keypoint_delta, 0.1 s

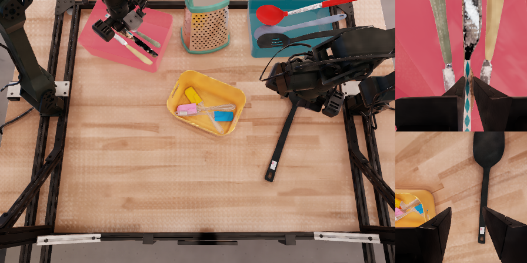R 240 681 271, -12 99 7, 91 14 -40, 39. L -228 794 558, -1 100 1, -66 0 -76, 8. Camera 831, 0 96 27, 100 0 0

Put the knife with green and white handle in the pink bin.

R500500500496499502504501498 L500514500488500486511500512
